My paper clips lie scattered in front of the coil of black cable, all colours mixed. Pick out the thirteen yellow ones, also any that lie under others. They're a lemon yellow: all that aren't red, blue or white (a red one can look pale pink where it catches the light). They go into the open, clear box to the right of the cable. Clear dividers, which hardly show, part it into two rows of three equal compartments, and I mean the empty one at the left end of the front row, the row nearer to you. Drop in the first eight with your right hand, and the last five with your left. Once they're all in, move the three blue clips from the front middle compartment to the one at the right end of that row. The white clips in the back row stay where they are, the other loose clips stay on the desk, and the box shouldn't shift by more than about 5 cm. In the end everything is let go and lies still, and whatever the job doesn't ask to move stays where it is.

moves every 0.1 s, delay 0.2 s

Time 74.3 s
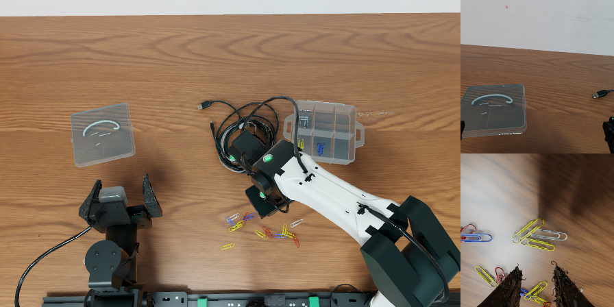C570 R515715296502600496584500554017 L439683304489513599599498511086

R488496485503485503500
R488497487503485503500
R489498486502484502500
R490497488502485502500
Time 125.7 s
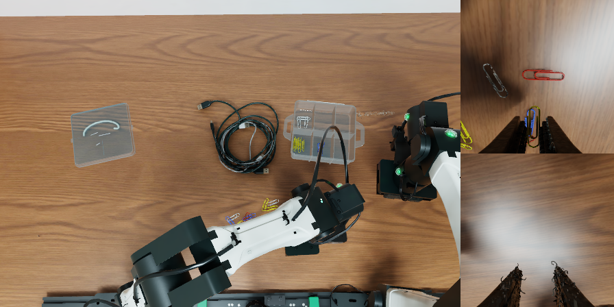C570 R576700300499600498599501486017 L527716280500600500505500400007

L500497504501492500493
L500494507502484499493
L503488517503477497493
L505484524504474497493
L506481533504472496493
L507483537504471497493
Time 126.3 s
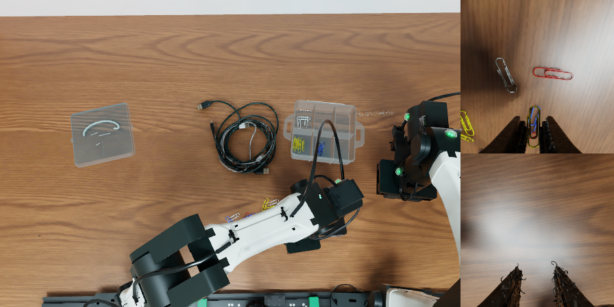C570 R576700300499600498599501486017 L527714283500600501517501402007

L506488540504471498493
L506495541503471499493
L504503541502471501493
L503506541501471501493
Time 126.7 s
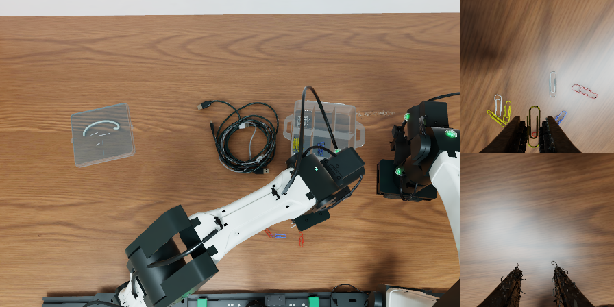C570 R576700300499600498599501486017 L530705295507600506543502410007

L504507542502471501493
L505507543502471501493
L505510542502471501493
L504512539502473501493
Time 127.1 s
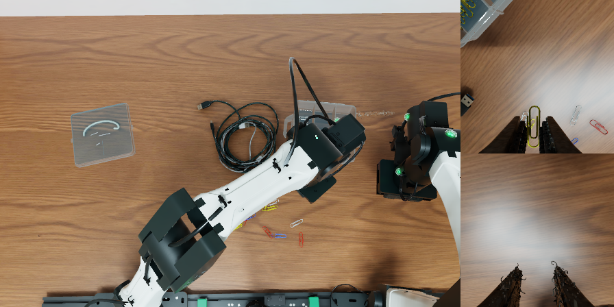C570 R576700300499600498599501486017 L532702308507599510566502425007

L501514527501479501493
L501515522501480501493
L501515520501481502493
L501516520500481502493
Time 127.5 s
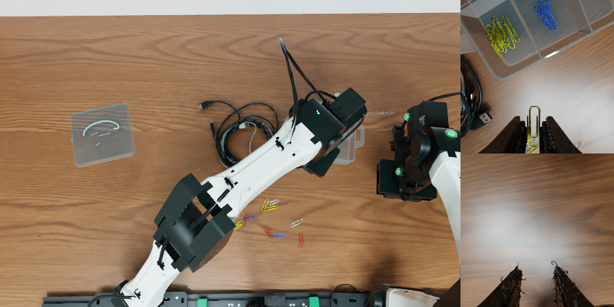C570 R576700300499600498599501486017 L534701320508599514582502443007

L499517515500485503493
L498518513500485502493
L499518511500485502493
L499518512500485502493
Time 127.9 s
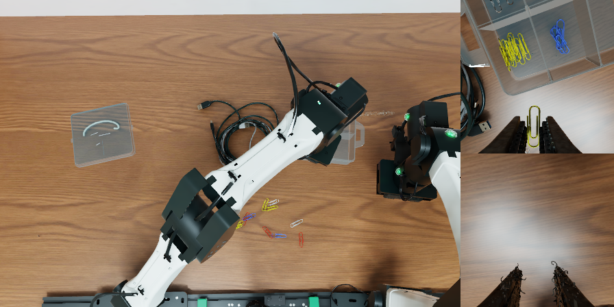C570 R576700300499600498599501486017 L535701325507599516589501455007

L499519512500485503493
L497519509500488504493
L498520508501484503493
L498521508501480502493
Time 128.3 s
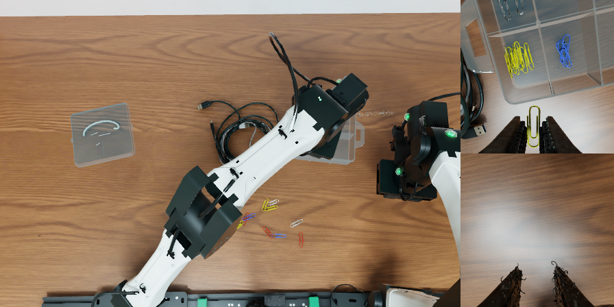C570 R576700300499600498599501486017 L535701327507598517594499465007

L498521508501481502493
L499520507501486502493
L499518505501492502493
L499517504501495503493
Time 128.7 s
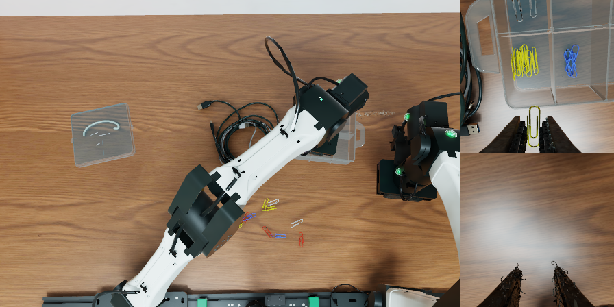C570 R576700300499600498599501486017 L535702328505598518598499480007

L498517503500496504493
L497517502499497504493
L498516501499498504493
L499510500
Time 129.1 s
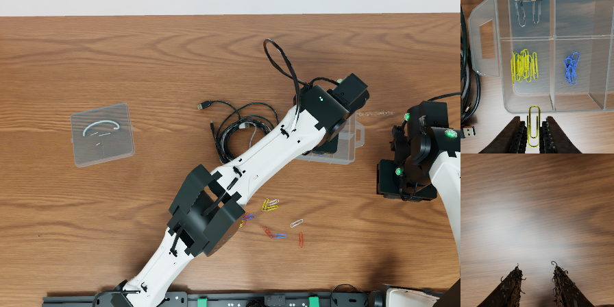C570 R576700300499600498599501486017 L535703329504598520599499484007

L500503500
hold
hold
L502499499
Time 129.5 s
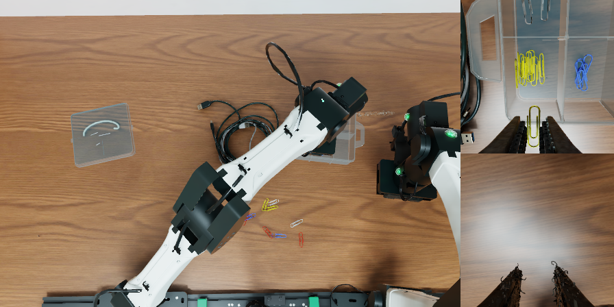C570 R576700300499600498599501486017 L534707330501598519599502486007

hold
hold
hold
hold
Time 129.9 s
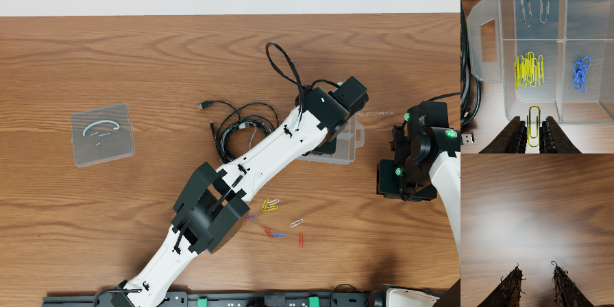C570 R576700300499600498599501486017 L535706330501598520599502486007

L499506501
L498510503
L497515503499500501493
L494520501497500502493
L494523501497500503493
L494523502497500502493
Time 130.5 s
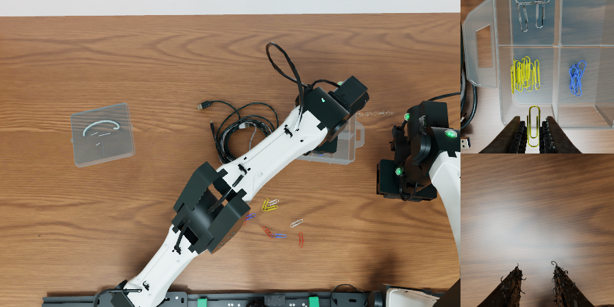C570 R576700300499600498599501486017 L536707331502598521599501486007

L493521502
L492517501
L493516501
L495516502499500501493
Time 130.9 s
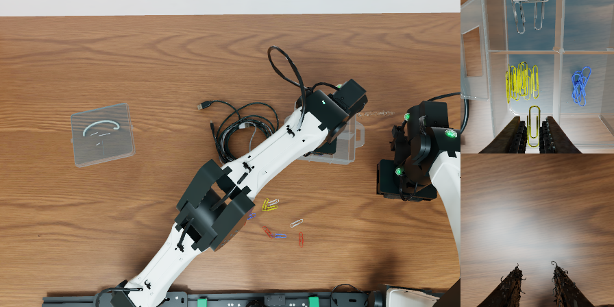C570 R576700300499600498599501486017 L536711332502598520599501486007

L495517502
L493516501
L492514500
L492513499498501502514
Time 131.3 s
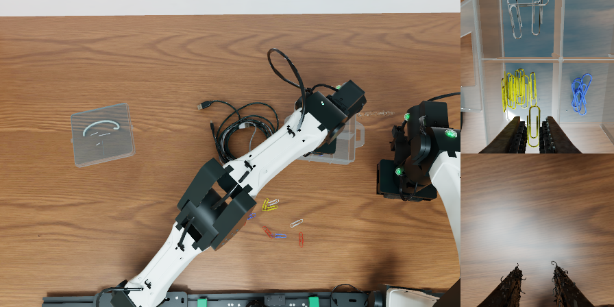C570 R576700300499600498599501486017 L537713333503598521599500486007

L492512499498501502505
L491510499
L492508500
L492508500
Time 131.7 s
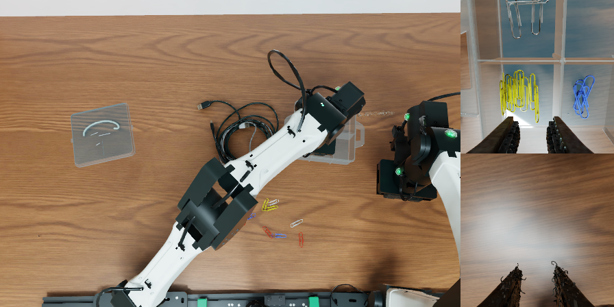C570 R576700300499600498599501486017 L537715333503598521599500486014

L494506500
L497504499
hold
hold
